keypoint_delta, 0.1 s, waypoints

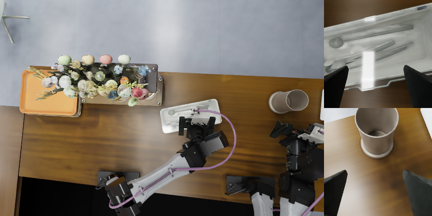R 410 764 -37, 32 50 81, 93 0 -36, 87. L 50 825 -22, -3 73 68, 100 6 -2, 87. Camera 925, -11 99 5, 99 11 0

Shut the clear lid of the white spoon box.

R500500500496500501504500499 L493532486502493507493496501
